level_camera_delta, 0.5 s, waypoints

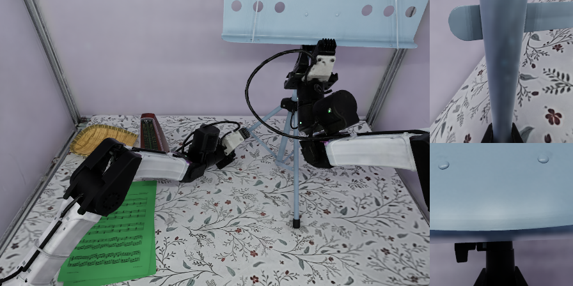R 213 260 638, 4 -60 80, 100 4 -2, 23. L 50 618 717, 52 33 79, 55 58 -60, 12. Camera 671, 0 65 76, 100 1 0

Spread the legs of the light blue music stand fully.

R508518499492506500517 L500503500500500500488
